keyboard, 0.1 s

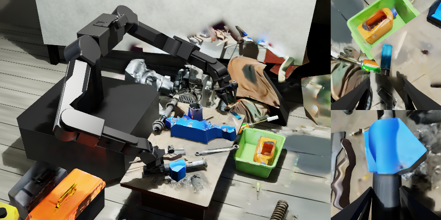R -14 1180 1279, 47 85 24, 14 20 -97, 43. L 347 1137 1744, 37 86 -35, -83 14 -55, 48. Camera 1215, 0 56 83, 100 0 0

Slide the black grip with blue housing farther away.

R> s1 z19 L> z2
